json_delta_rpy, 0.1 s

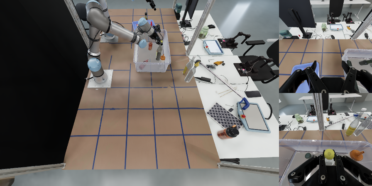R 659 -72 223, 70 1 -71, 1 -100 0, 30. L 617 422 334, 64 1 -76, 1 -100 0, 88. Camera 436 -1116 995, -1 49 -87, 100 0 -1

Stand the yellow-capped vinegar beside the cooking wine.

{"right": {"position": {"x": 0.2, "y": -0.5, "z": 4.9}, "grip": 0.00}}
